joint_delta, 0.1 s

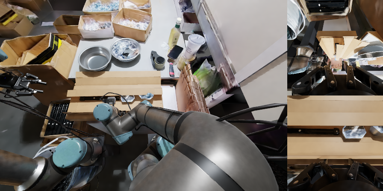R joints 127 -92 150 -160 -99 -143, 221 61 1, 26 -1 -97, -2 -100 0, 79. L joints 131 -65 91 -62 -131 154, 352 469 160, -3 -89 -45, 100 -4 0, 50. Camera -8 -88 754, 43 -5 -90, -5 -100 3

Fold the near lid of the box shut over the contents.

R454482457598541460501 L500500500500500500499
